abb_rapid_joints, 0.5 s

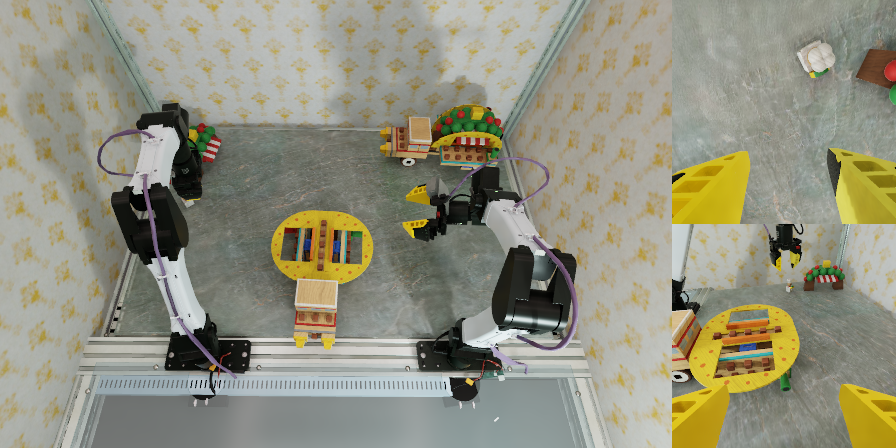R joints -8 87 57 -44 -75 -72, 298 -180 198, 19 95 -26, 98 -20 -2, 74. L joints 12 122 114 -79 -4 -92, 419 379 130, 5 8 -100, 98 19 6, 52. Camera -165 3 954, 49 -1 -87, 0 -100 1
T_ROB_R: MoveAbsJ [-7.5,86.6,57.0,-44.0,-74.5,-72.3], vmax, fine, tool0;
T_ROB_R: g_MoveTo 73.7;
T_ROB_L: MoveAbsJ [12.1,122.4,114.2,-78.6,-3.7,-92.4], vmax, fine, tool0;
T_ROB_L: g_MoveTo 52.5;

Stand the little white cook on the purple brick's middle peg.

T_ROB_R: g_MoveTo 72.8;
T_ROB_L: MoveAbsJ [19.2,135.6,132.5,-86.5,-1.4,-103.1], vmax, fine, tool0;
T_ROB_L: g_MoveTo 52.2;
